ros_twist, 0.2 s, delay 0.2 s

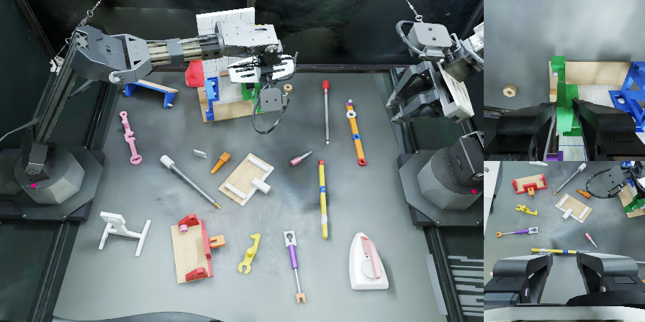R -4 -256 315, 0 60 -80, 100 0 -1, 26. L 241 -17 124, 31 9 -95, -25 97 1, 16. Camera -428 0 810, 54 2 -84, 2 -100 -1

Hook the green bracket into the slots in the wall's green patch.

right_twist: {linear: {x: 0.000, y: 0.000, z: 0.000}, angular: {x: 0.00, y: 0.00, z: 0.00}}
right_gripper: {position: 0.026}
left_twist: {linear: {x: 0.001, y: -0.001, z: -0.014}, angular: {x: 0.05, y: -0.24, z: 0.00}}
left_gripper: {position: 0.000}
